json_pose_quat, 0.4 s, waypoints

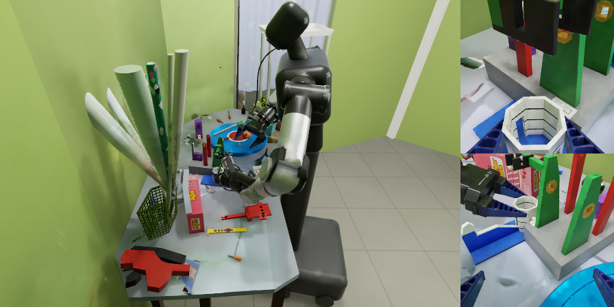R 236 -66 128, 51 78 -37, 84 -54 2, 103. L 323 116 64, 70 -67 -25, -69 -72 0, 52. Camera 58 1124 886, 17 -81 -57, -98 -20 0
{"right": {"position": [0.236, -0.066, 0.128], "rotation": [0.260, -0.724, -0.404, -0.495], "gripper": 0.103}, "left": {"position": [0.323, 0.116, 0.064], "rotation": [0.228, 0.734, -0.294, 0.568], "gripper": 0.052}}

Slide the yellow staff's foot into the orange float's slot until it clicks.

{"left": {"rotation": [0.228, 0.735, -0.293, 0.567], "gripper": 0.068}}
